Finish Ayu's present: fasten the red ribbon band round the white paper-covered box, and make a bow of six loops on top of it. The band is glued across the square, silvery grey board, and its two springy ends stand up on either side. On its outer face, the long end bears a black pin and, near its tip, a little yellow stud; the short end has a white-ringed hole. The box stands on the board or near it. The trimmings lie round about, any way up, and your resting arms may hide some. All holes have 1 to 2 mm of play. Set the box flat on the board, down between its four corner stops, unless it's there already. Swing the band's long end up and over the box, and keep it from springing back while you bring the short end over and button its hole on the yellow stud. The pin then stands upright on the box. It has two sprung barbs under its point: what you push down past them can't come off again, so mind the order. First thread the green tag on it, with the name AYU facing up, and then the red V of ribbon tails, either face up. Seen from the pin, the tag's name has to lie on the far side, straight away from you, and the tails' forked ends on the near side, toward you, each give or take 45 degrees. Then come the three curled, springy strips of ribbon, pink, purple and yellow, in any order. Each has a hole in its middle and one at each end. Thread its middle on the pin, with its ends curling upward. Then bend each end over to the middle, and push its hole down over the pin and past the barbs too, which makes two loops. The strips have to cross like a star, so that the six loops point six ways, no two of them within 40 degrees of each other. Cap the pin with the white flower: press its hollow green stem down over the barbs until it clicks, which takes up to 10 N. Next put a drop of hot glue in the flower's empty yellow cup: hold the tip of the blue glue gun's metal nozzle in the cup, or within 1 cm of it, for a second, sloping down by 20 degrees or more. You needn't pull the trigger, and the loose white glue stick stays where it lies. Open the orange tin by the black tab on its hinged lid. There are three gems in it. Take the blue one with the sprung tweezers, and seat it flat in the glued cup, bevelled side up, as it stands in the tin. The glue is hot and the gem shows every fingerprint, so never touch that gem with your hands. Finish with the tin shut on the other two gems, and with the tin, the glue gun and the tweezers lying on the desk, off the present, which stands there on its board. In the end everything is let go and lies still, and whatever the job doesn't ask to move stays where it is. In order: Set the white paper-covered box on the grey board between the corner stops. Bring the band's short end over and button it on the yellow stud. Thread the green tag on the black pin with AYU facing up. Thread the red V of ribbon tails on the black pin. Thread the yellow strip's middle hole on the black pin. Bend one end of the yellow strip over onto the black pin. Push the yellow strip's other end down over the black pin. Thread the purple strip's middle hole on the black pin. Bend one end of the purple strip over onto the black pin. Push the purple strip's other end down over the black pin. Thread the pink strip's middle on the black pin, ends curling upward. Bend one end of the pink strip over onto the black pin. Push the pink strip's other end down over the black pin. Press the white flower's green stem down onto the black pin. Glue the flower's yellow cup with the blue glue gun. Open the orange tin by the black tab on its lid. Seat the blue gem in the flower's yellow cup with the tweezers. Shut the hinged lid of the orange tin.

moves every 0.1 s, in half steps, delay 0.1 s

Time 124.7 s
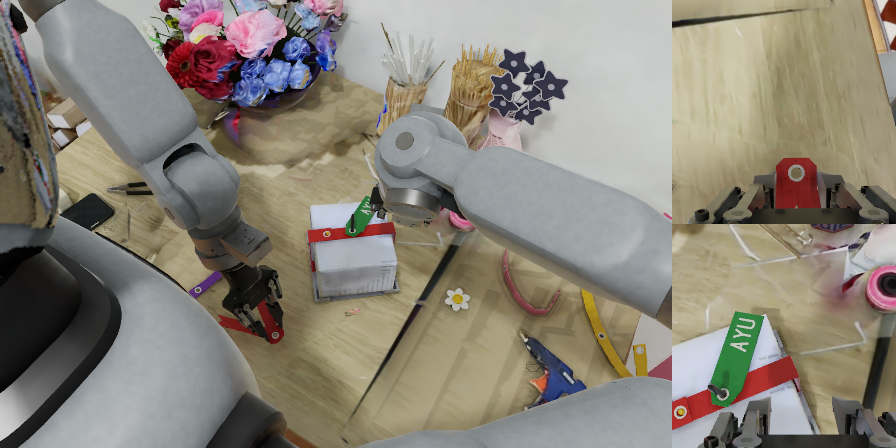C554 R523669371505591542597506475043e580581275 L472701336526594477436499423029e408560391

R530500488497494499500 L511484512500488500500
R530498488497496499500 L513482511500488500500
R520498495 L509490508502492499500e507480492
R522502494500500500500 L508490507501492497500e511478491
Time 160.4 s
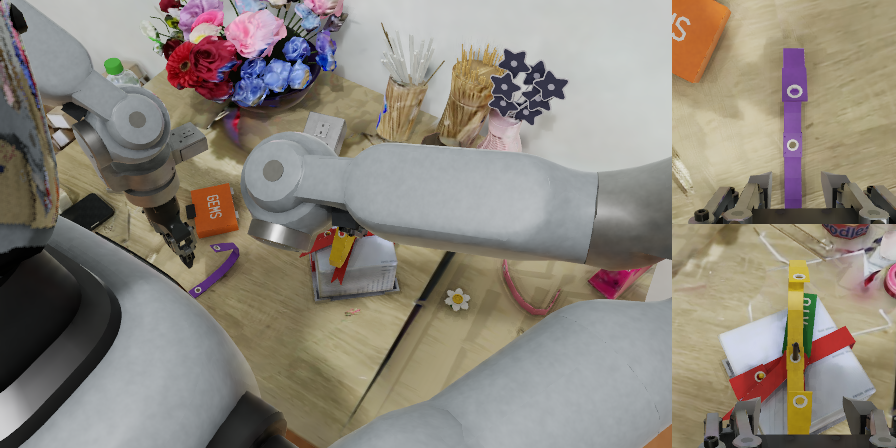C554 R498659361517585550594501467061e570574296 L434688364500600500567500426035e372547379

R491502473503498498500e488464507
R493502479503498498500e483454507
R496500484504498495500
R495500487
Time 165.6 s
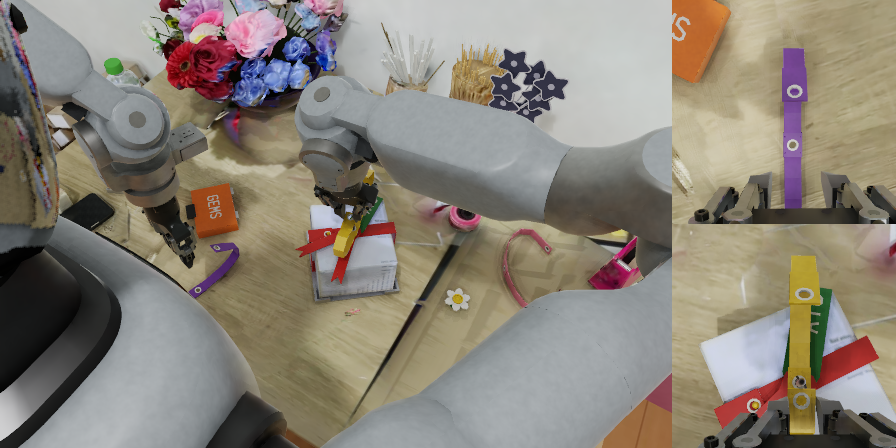C554 R504676377509596526595500468019e567582302 L434688364500600500567500426035e372547379

R504494511e502514499
R504494511e502518499
R503498510499502503490
R503498505
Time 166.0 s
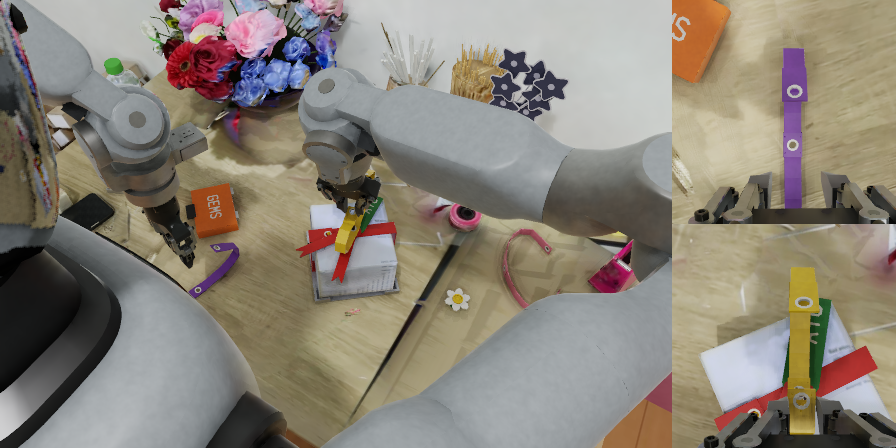C554 R505675379509596526595500468019e567583302 L434688364500600500567500426035e372547379

hold
R500504500
R500508500
R500510500
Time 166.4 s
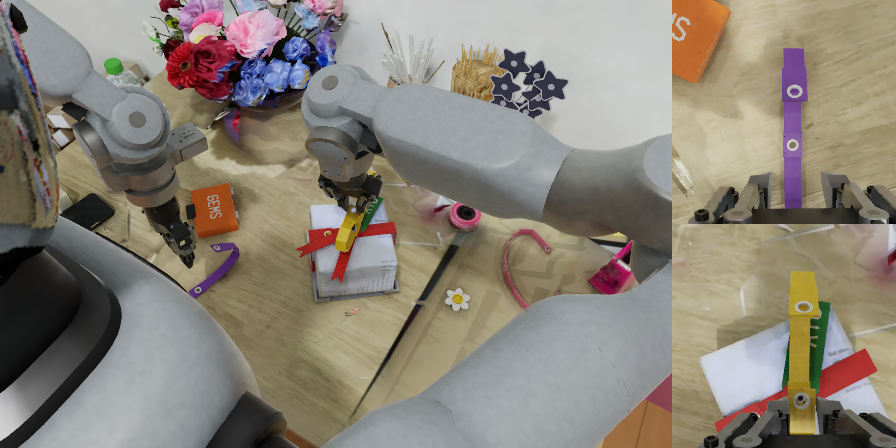C554 R505675380508596526595501467019e567584302 L434688364500600500567500426035e372547379

R499512498
R499514498
R499514498
R499516498e500520500
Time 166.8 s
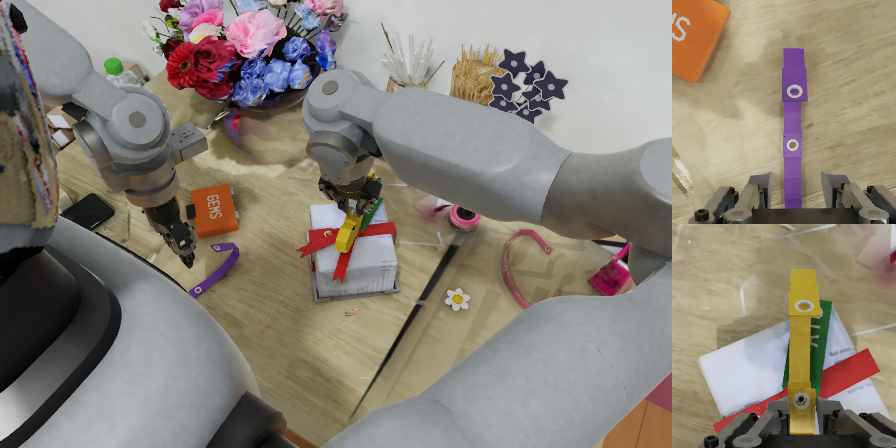C554 R505677379508596526595501467019e567586302 L434688364500600500567500426035e372547379

R500516500e500522500
R499514498
R500510500
R500512500
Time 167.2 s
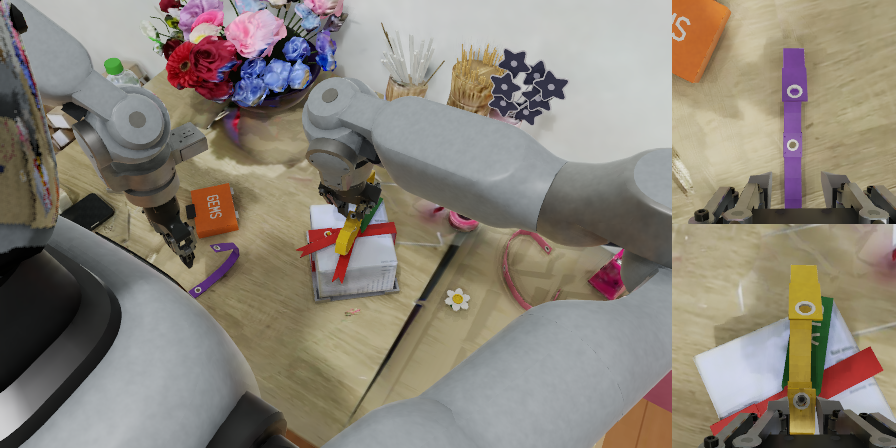C554 R505679380508596526595501467019e567588302 L434688364500600500567500426035e372547379

R500512500
R500514500
R499516498
R499516498
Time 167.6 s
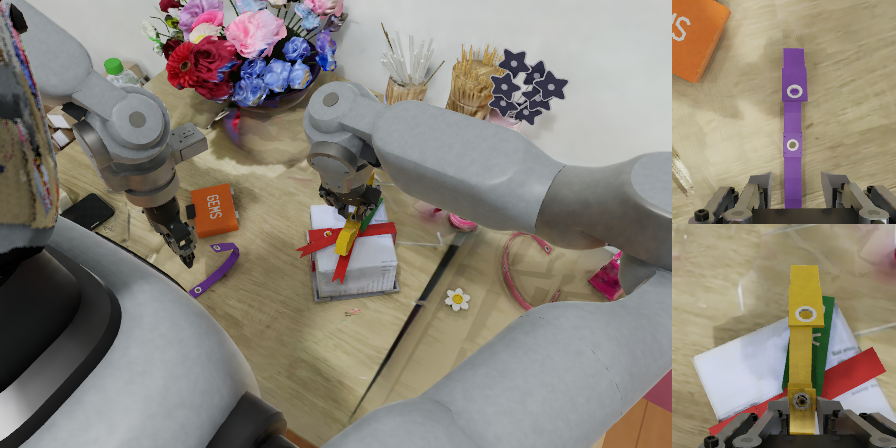C554 R505681380508596526595501467019e567589302 L434688364500600500567500426035e372547379

R499510498
R499506498
hold
hold
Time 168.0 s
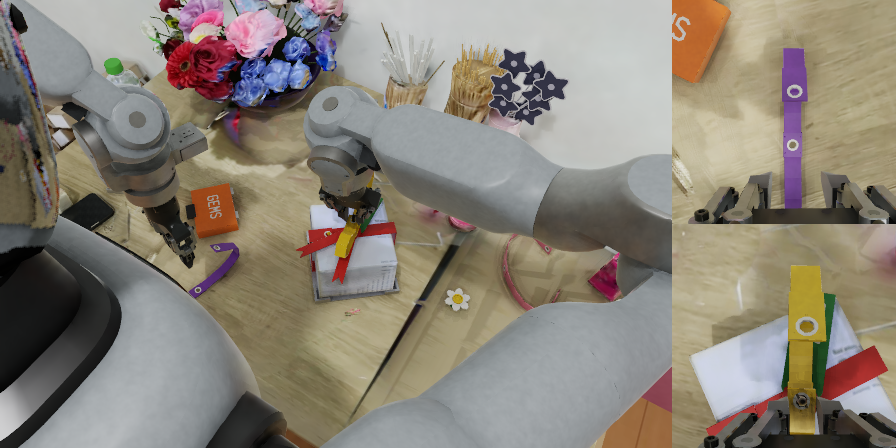C554 R505682380508596526594501467019e567590303 L434688364500600500567500426035e372547379

hold
hold
hold
R500500500500500500514
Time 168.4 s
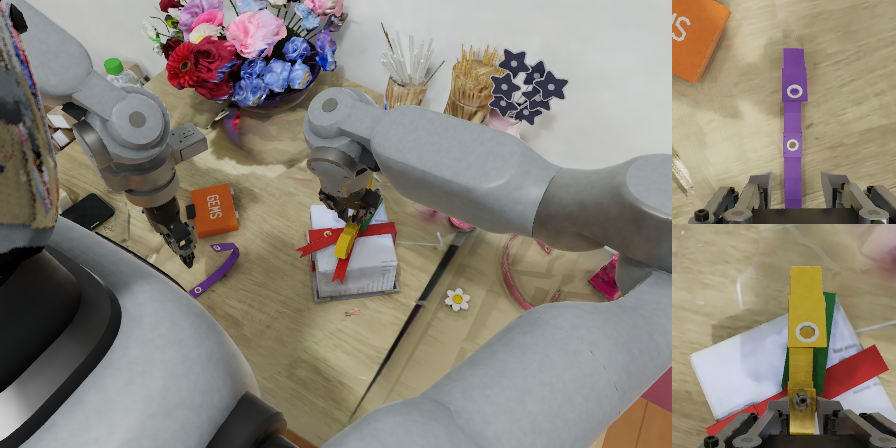C554 R505682380508596526594501467019e567590303 L434688364500600500567500426035e372547379

R500500500500500500509
R500500500500500500507
hold
hold
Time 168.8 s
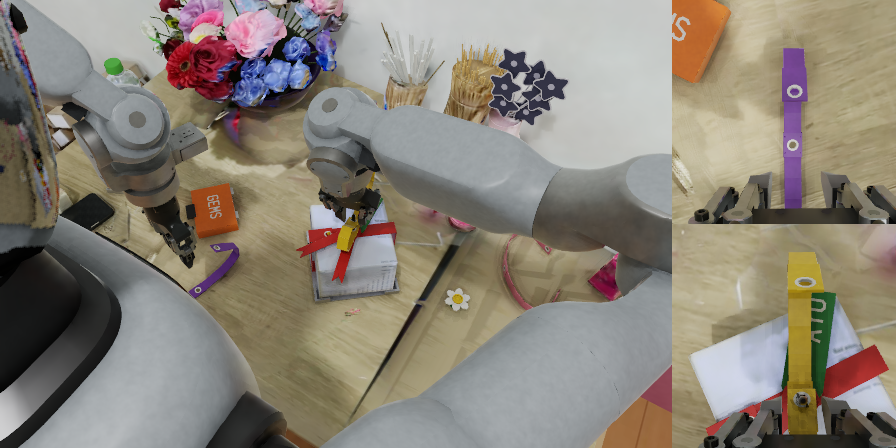C554 R505683380508596526594501467028e567590303 L434688364500600500567500426035e372547379

hold
R498484497
R498466492
R496444493506498499500
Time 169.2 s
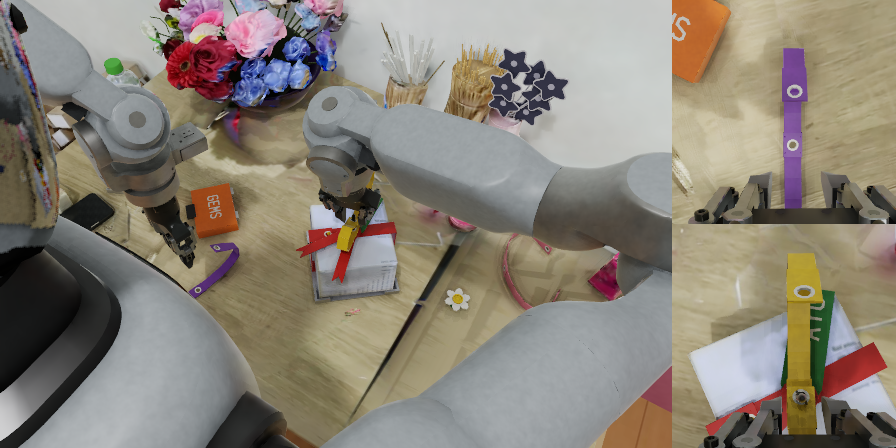C554 R505681379508596525594501467028e567589302 L434688364500600500567500426035e372547379

R496432493511500496500
R494424490515500494500
R494418490519498494500
R503428510519498494514
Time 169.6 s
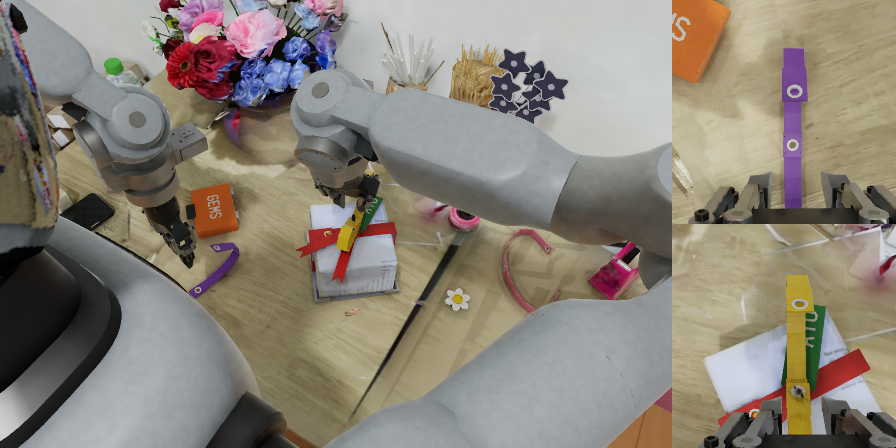C554 R504666377512593535594500467028e569582300 L434688364500600500567500426035e372547379

R507440528518498495514
R512462533513500495530
R509478525508500498523
R507488521506500499515
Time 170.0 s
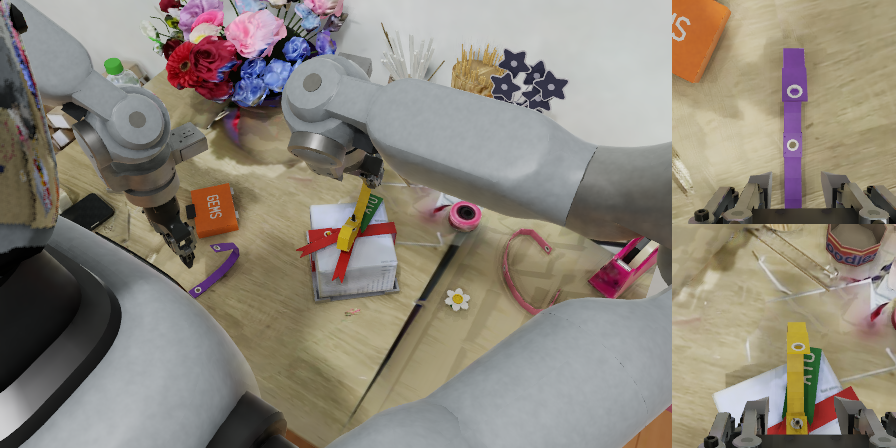C554 R506658383515589543595500467057e569578298 L434688364500600500567500426035e372547379

R506488519503500498505e495480503
R503490514503500498500e495478503
R505490513
R505496509
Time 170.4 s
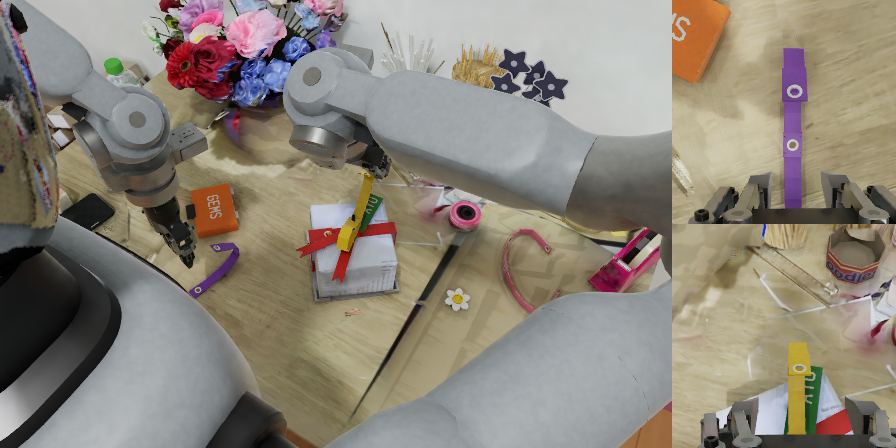C554 R507656386516587546594500467061e569576299 L434688364500600500567500426035e372547379

R504494511502500499500
R504494511503500498500
R502496508
hold
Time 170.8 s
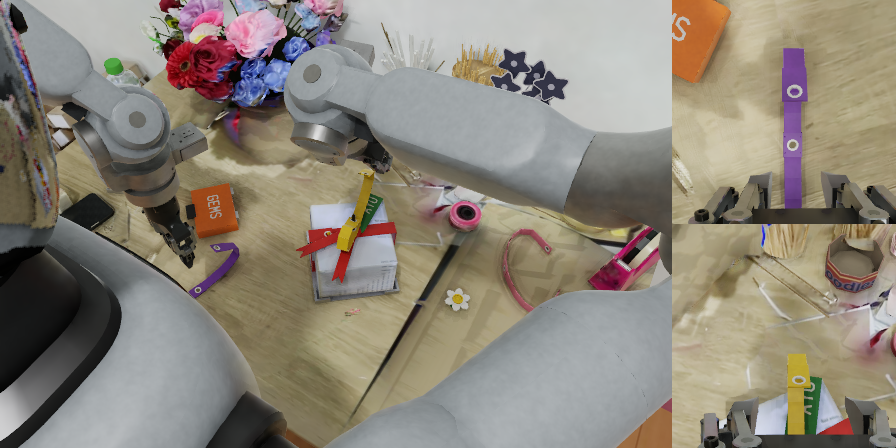C554 R508656388516587547594500467061e568576299 L434688364500600500567500426035e372547379

Re499488498
Re499488498
hold
hold
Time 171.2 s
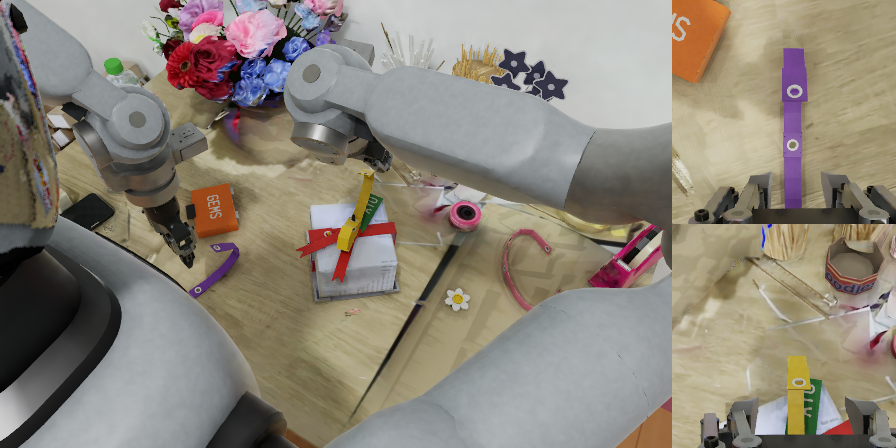C554 R508655388517586547594500467061e568575299 L434688364500600500567500426035e372547379

hold
R504520511489500504483
R508542523475500509483
R514548529477502508477
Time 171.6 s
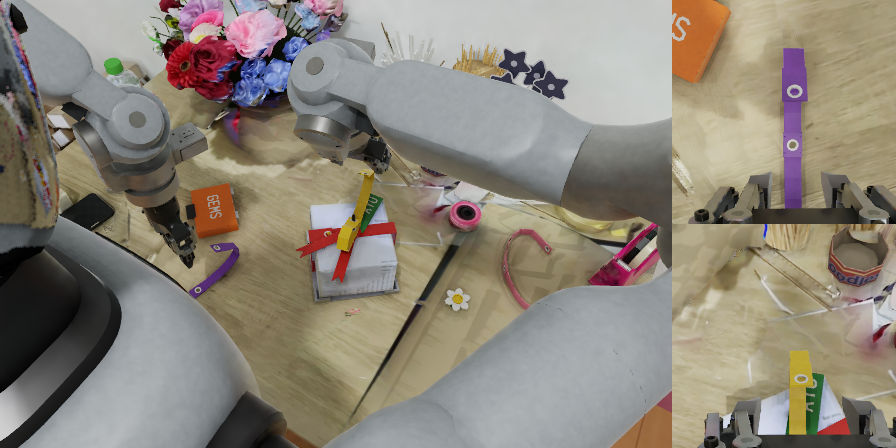C554 R508658389514590542595500468053e567575301 L434688364500600500567500426035e372547379

R513544527483502507486
R507536517490500503491e493534516
R507528512e498534508
R498516504
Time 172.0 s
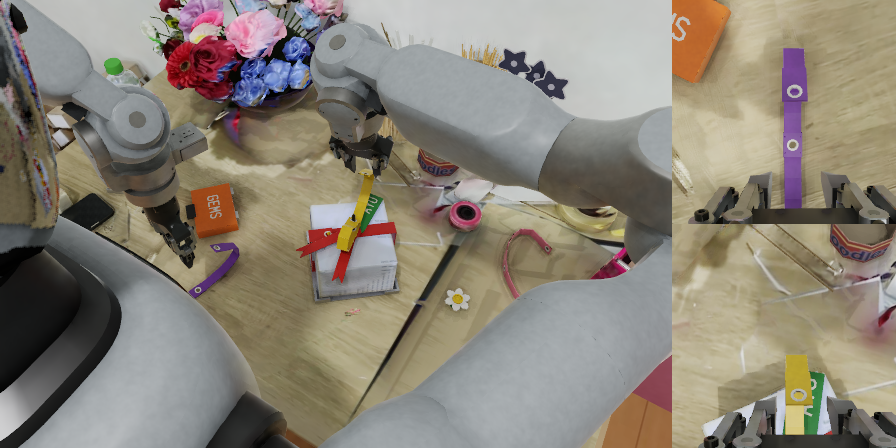C554 R510667393512594532595500467035e565580305 L434688364500600500567500426035e372547379

R497504502
R498498504501500502477
R497498502501500502477
R498498501500500500484
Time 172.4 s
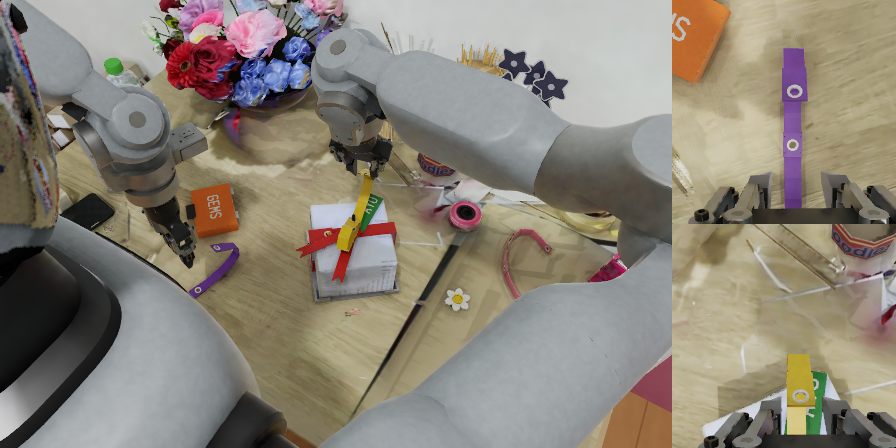C554 R510668393511594532595500467024e565582305 L434688364500600500567500426035e372547379

R498498501500500500493
R498498501500500500493
R498498501500500500493
R495504487516500496490
R490510471531500489490
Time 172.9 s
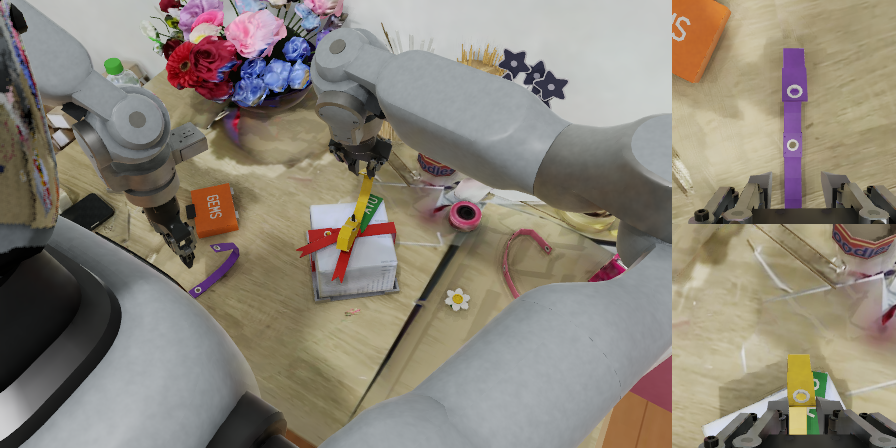C554 R511666395514591538594500466019e566583304 L434688364500600500567500426035e372547379

R479524447531496489490
R478524448529496490490
R484518463517496493490
R486522467513498495490
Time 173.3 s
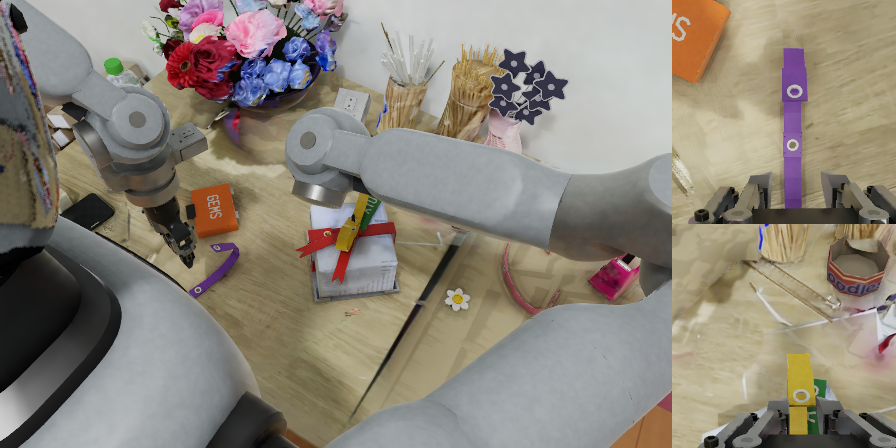C554 R508669388519581555594501467019e569586300 L434688364500600500567500426035e372547379

R494518478519500494490e498500504
R489528469515498494490e495498507
R494516481508498493490
R496514484507498496490
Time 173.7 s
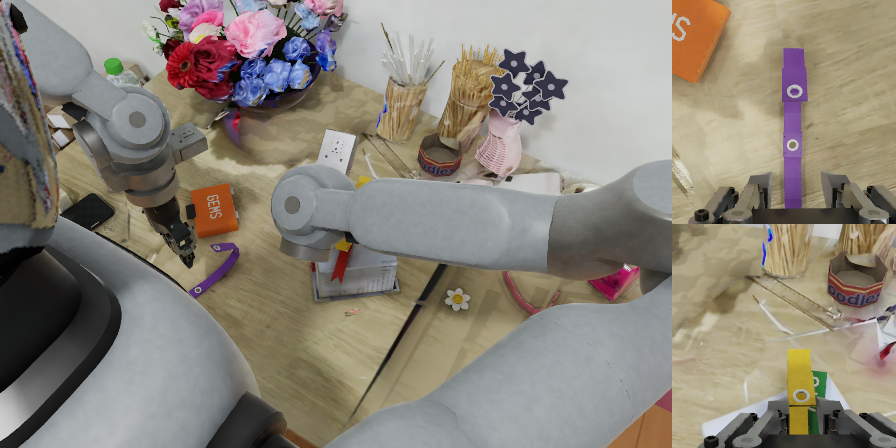C554 R507671385522573565594501467019e569587300 L434688364500600500567500426035e372547379

R498512488510500497490
R496520481507500496490e489494513
R496518484509498495490e488490519
R496514489509498495490
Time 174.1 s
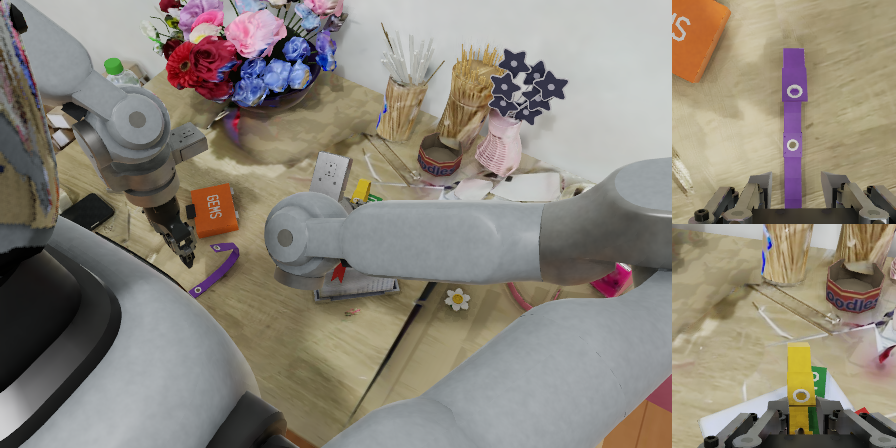C554 R506673384524566571595501467019e567587303 L434688364500600500567500426035e372547379

R497516486507500496490
R499512489
R499510489
R500504496
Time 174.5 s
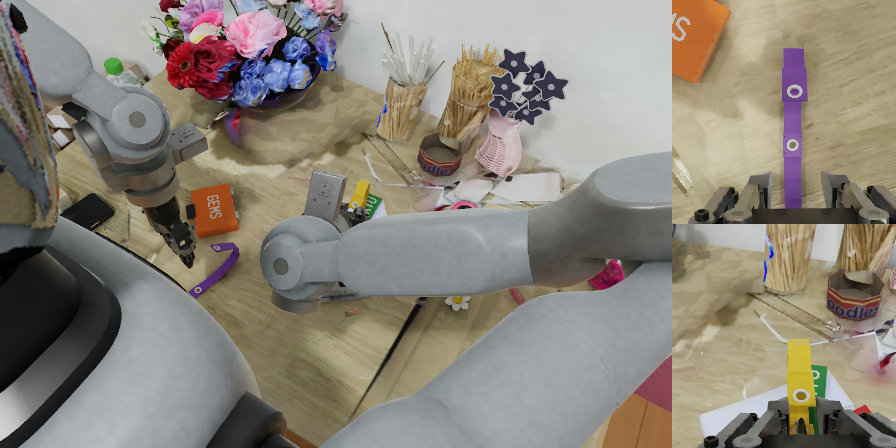C554 R506675382525563574595501467019e566588304 L434688364500600500567500426035e372547379

R500504496
R500504496
R500504496
hold
hold
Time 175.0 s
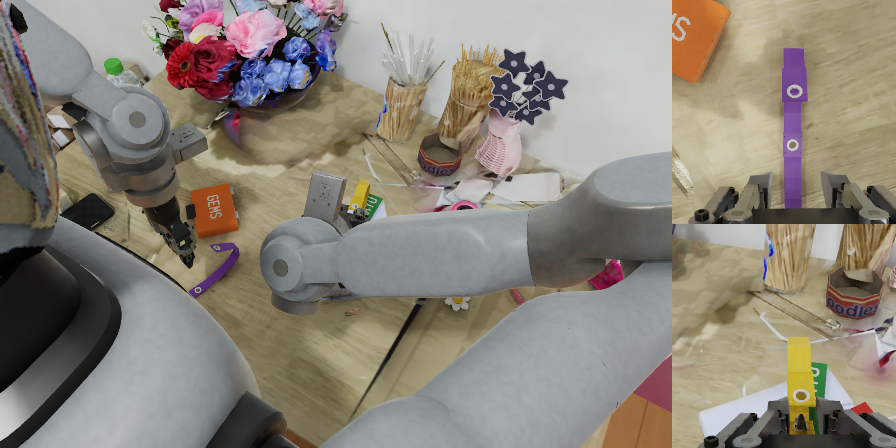C554 R506675382525563573595500467019e566588304 L434688364500600500567500426035e372547379

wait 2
R500500496
R497502490
R497502490
R497504490
R497502490e493482508
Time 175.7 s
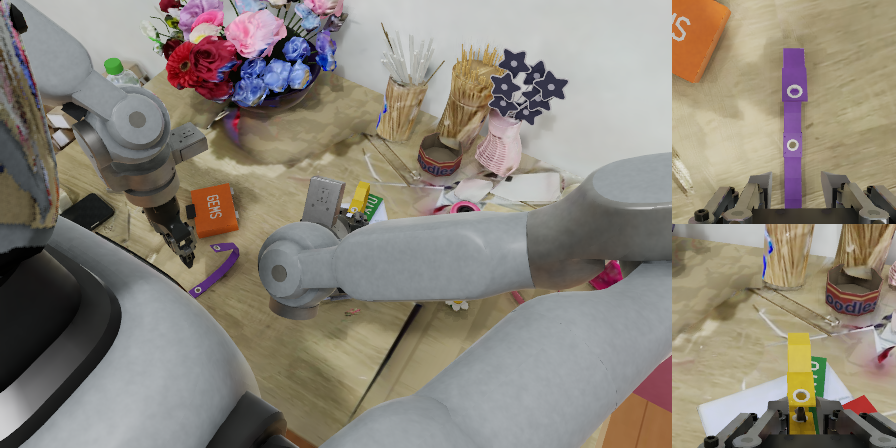C554 R505675380525563573595500467019e566588305 L434688364500600500567500426035e372547379

R495502491e490480510
R496498498
hold
R500502500
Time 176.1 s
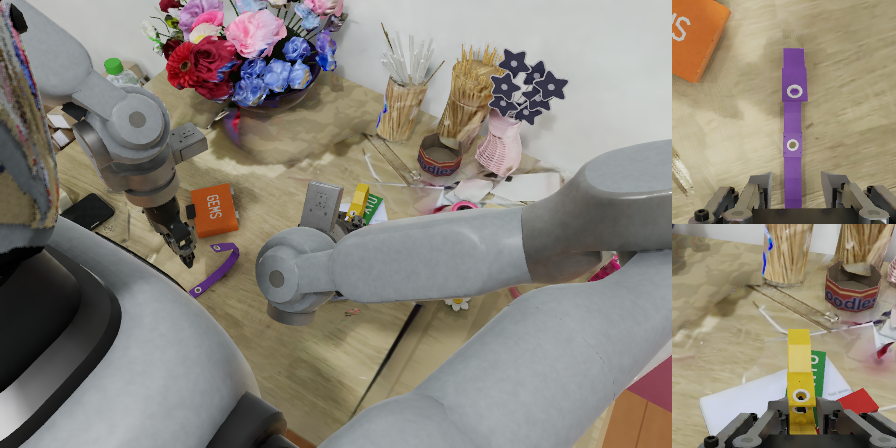C554 R505676379525563573595500467019e564586306 L434688364500600500567500426035e372547379

R501506502
R498508501
R499510503
R499510503
R501514502
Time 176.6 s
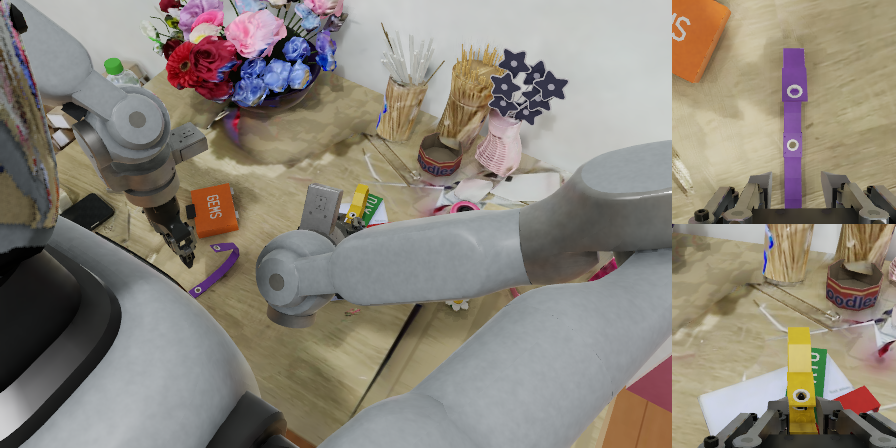C554 R505677379525563574595500467019e564587306 L434688364500600500567500426035e372547379

R500516500
R500516500
R500514500
R500514500
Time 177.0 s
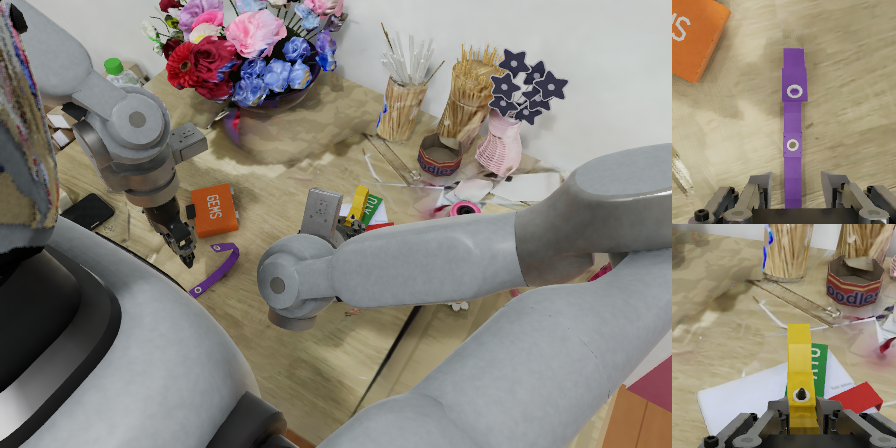C554 R505679379525563573595500467019e564588307 L434688364500600500567500426035e372547379

R501514502
R501514502
R501514502
R501514502
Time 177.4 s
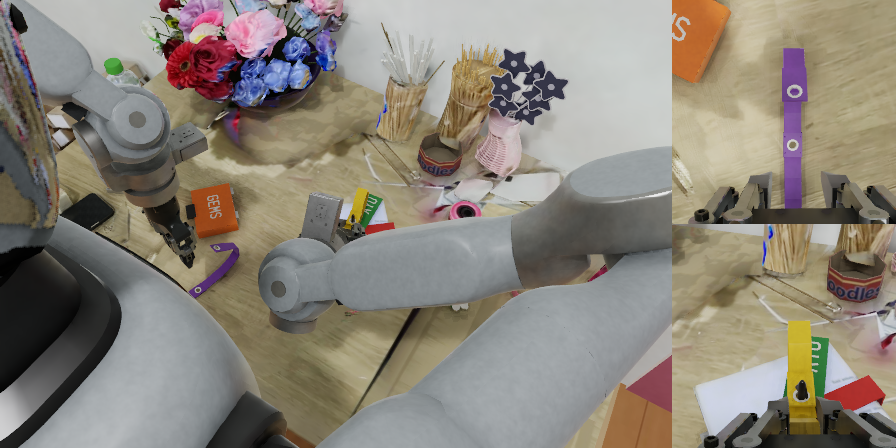C554 R505682379525563573595500467019e563590307 L434688364500600500567500426035e372547379

R501512502
R501508502
R501504502
hold
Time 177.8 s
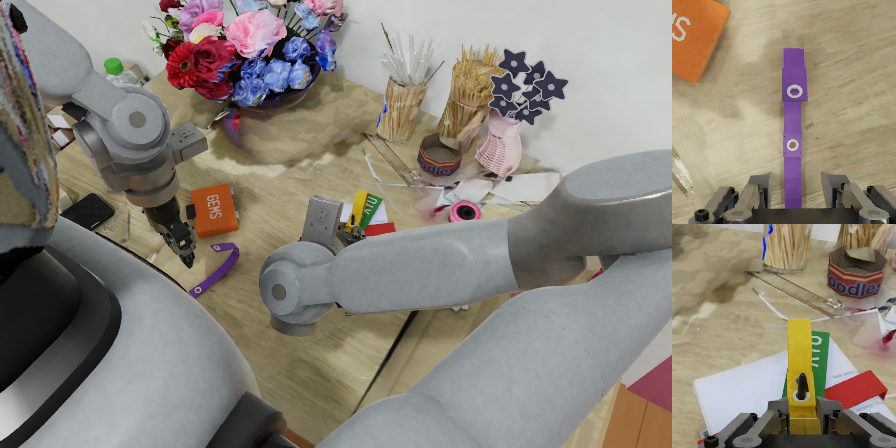C554 R505684379525563573595500467019e563591307 L434688364500600500567500426035e372547379

hold
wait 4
R500500500500500500514
R500500500500500500509
R500500500500500500506
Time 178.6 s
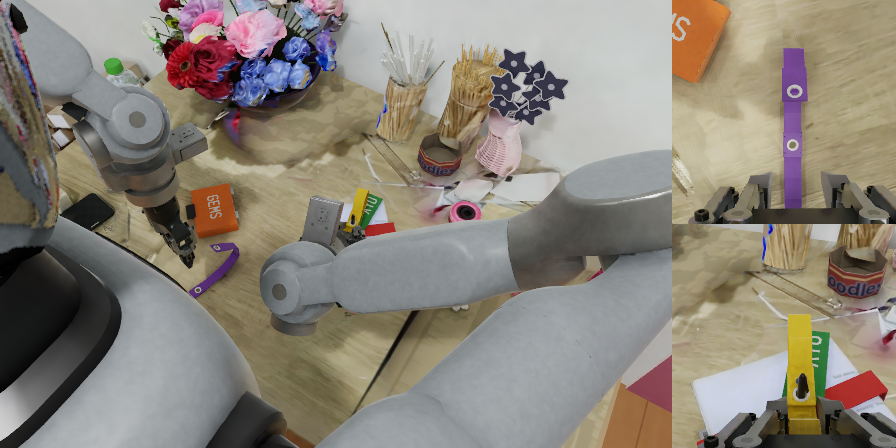C554 R505684379525563573595500467024e563591308 L434688364500600500567500426035e372547379

hold
hold
hold
R498492497 L502512499
R496486493 L502524499501498497500
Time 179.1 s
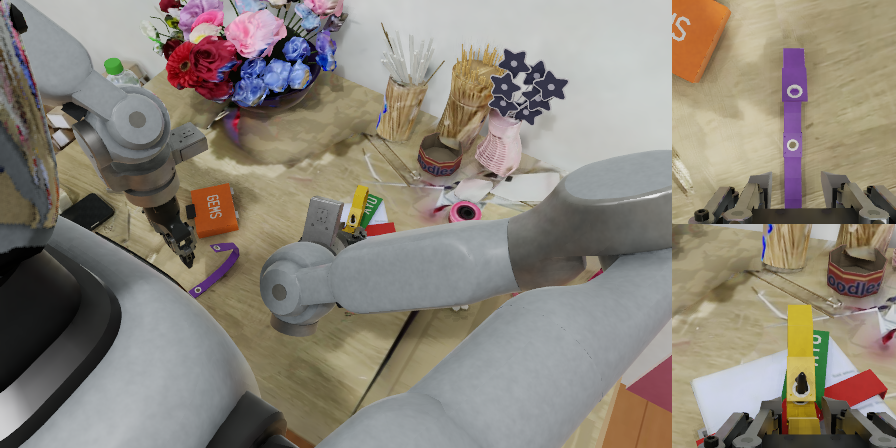C554 R505684379525563573595500467028e563591307 L434689364500600500567500426035e372548379

R494482490 L501530502
R495482487 L498530501
R496486489 L498524501
R496480489 L500524500504500495500
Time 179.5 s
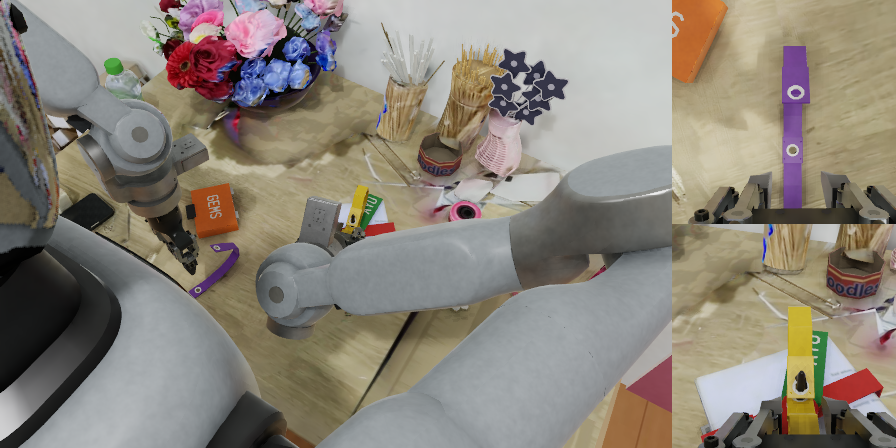C554 R504681377525563573595500468028e563589307 L434695364501600501568500426035e374552382

R496474489 L502528499506500494500
R494470485 L494530490504498495500e502522512
R494470485 L497530495506500494500
R494470485 L496530493503500494500
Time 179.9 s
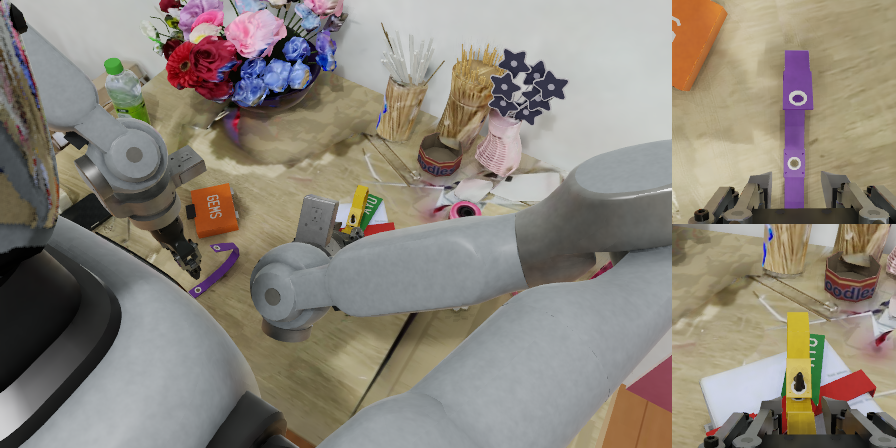C554 R503677374525563573595500467028e564587307 L434700365505600506568500426035e374555384

R494472485 L494526494502500496500
R495474487 L494522494502500496500
R496476489 L497520495502500496500
R497478490 L496518493502498496500
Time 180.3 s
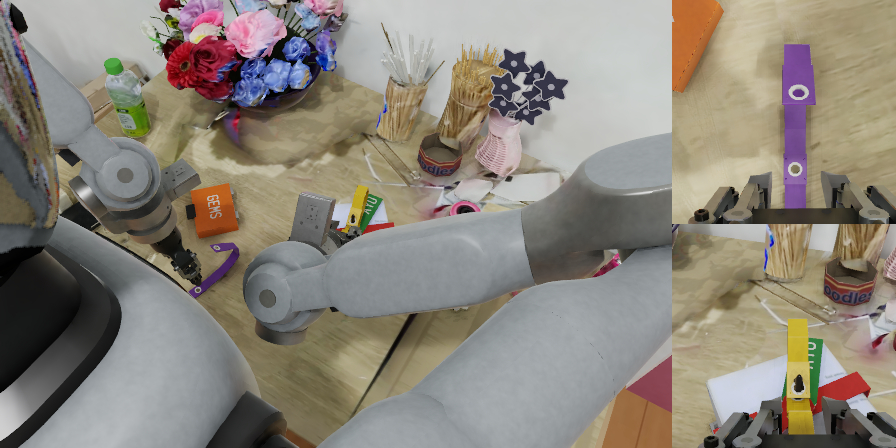C554 R502673372525563573595500467028e564584306 L434704364509599509567500426035e374559386

R497480490 L497516495
R495480491 L495516496501500497500
R496482493e497474502 L497514499
R496484493e495472503 L497514499502498499500
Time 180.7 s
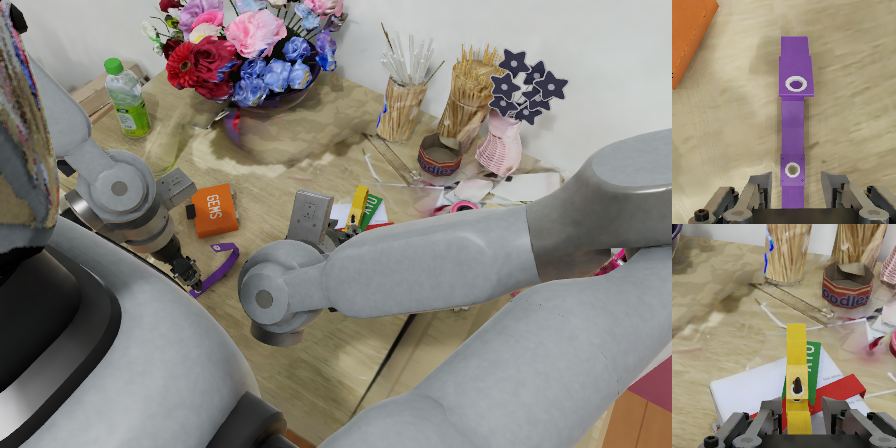C554 R502669370525563573594500467028e564582306 L434708364512599510567500426035e374562387

R496486493 L500512500503500498500
R498490492 L500508500
R500494496 L497508499
R499494498 L498510501
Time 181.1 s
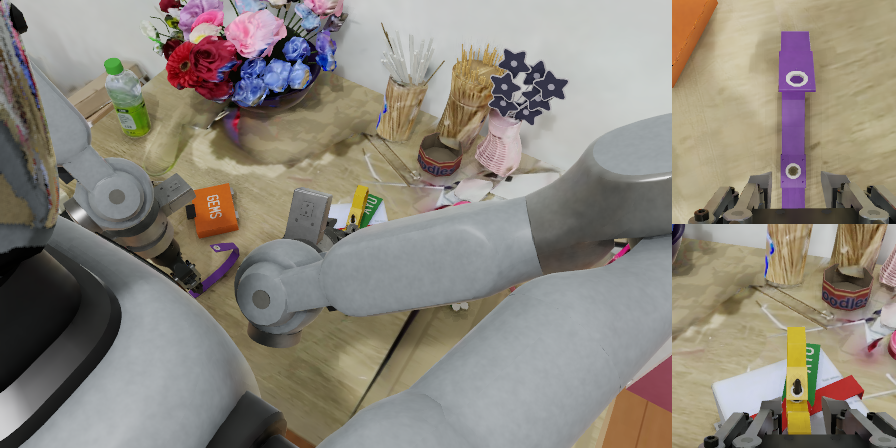C554 R501667369525563573595500468028e563579306 L434710363513599511567500426035e375565388

R500496500e495482503 L501510502
Re495482503 L504510502
L502510503e497512502
L502508503e497512502
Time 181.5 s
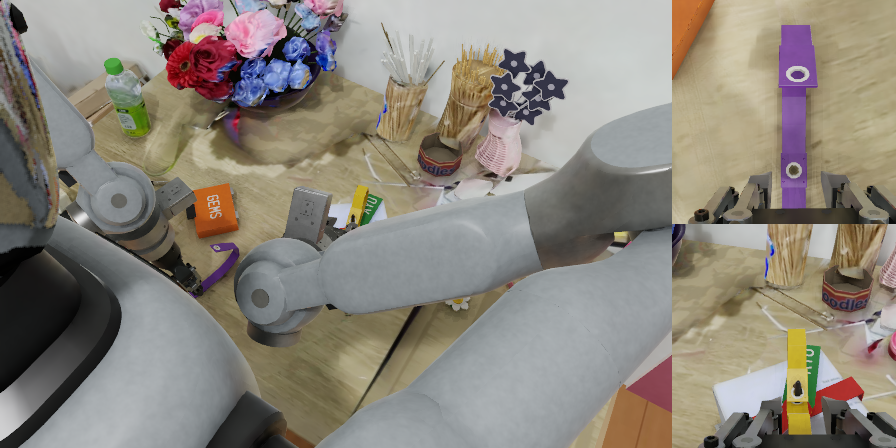C554 R501667369525563573595500467028e563577307 L434712363512599511567500426035e376566388

L501508502
L501508502
L502508503
L502506503
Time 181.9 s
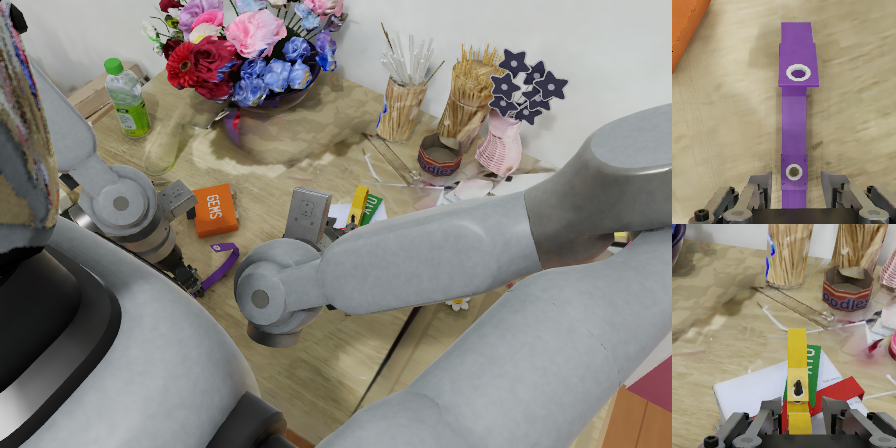C554 R501667369525563573595500468028e563577307 L434713364512599511567500426035e376568389

L502506503
L504508502
L503504501
Re497490502
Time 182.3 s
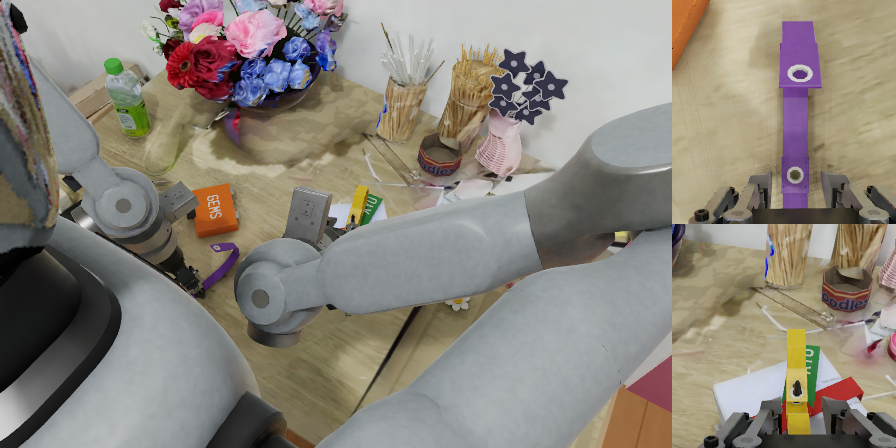C554 R501667369525563573595500467028e563577307 L434714364512599511567500426035e377569389

Re497490502 L501500502500500500477
L501500502500500500477
L501500502500500500484
L502500499500500500493
